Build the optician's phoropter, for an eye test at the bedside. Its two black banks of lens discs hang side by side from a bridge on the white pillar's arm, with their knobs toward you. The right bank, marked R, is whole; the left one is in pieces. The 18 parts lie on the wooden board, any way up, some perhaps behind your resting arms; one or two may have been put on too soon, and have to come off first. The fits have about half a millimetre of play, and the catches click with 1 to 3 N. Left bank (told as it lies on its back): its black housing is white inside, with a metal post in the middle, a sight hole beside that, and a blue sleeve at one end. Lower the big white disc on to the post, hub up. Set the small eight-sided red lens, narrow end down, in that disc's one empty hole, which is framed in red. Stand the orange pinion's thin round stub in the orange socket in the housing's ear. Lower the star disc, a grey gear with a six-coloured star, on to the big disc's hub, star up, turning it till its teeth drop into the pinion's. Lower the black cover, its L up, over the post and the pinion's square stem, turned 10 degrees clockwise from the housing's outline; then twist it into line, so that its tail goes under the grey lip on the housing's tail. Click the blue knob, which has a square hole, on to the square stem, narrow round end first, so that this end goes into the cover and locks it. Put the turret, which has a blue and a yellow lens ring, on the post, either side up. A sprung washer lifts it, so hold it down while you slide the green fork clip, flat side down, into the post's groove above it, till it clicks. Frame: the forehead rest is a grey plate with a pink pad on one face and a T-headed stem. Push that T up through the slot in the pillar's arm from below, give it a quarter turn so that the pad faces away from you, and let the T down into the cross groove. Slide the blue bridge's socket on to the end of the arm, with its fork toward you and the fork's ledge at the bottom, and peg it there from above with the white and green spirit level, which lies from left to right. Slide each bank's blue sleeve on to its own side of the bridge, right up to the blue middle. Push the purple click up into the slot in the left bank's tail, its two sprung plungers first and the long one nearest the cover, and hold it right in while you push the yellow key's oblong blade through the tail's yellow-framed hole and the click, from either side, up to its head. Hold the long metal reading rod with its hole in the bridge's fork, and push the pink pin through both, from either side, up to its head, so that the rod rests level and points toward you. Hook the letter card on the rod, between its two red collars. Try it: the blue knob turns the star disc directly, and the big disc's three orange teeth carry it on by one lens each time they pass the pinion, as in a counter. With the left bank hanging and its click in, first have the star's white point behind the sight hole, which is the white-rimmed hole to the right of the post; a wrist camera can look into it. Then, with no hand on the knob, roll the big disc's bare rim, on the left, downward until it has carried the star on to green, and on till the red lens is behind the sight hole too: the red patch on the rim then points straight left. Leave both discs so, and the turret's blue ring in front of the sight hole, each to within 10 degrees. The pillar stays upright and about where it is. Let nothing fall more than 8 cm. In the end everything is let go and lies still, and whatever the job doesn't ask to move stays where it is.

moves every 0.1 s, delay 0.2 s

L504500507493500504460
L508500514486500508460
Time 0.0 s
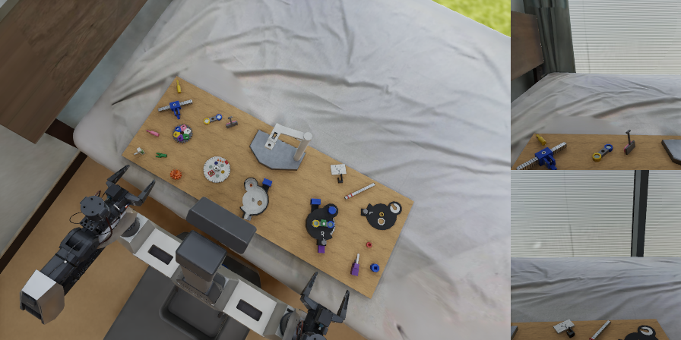C577 R557726220550524583586499449095 L409731301546530583588498452095

L515506525476501514460
L520514532469501518474
L529527534465504520486
L537536535464508521495
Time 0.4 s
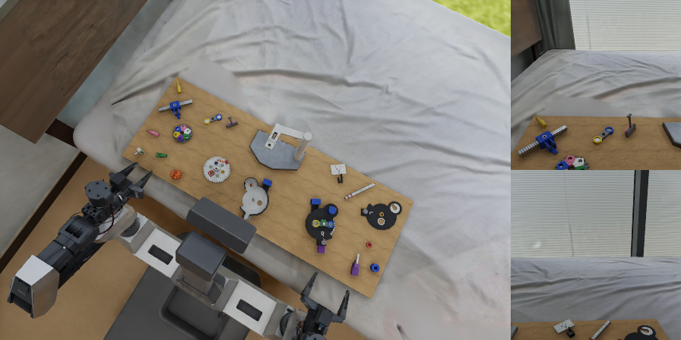C577 R557726220550524583586499449095 L412730307542549577588498453045

L544547529465512523500
L549555524467514523500
L551563514469516523500
L551568506472518523500
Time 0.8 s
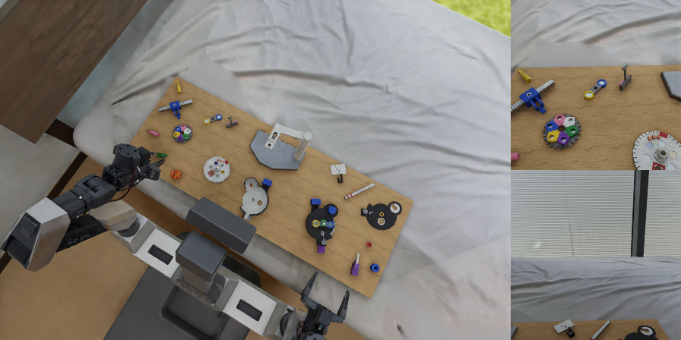C577 R557726220550524583586499449095 L421737316535575556586498449036

L547571496475518522500
L542571489478517521500
L534567482482515519500
L527560479485513516500
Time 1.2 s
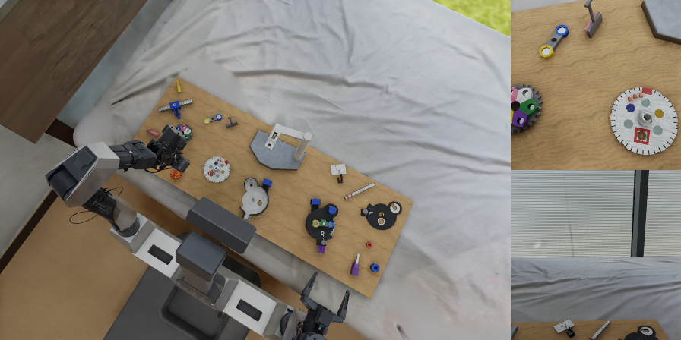C577 R557726220550524583586499449095 L439758321519596522575500433036

L519547480489511513500
L514537484492509510500
L507522489495505506500
L503510495498503502500
